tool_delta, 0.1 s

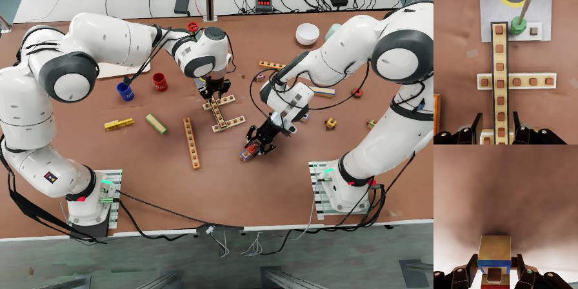R 146 1010 398, -54 71 -45, 64 0 -77, 54. L -16 919 615, -1 100 -1, 93 1 36, 43. Camera 1030, -1 92 39, 100 1 0

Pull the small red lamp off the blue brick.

R500502498500500500459 L500500500500500500501
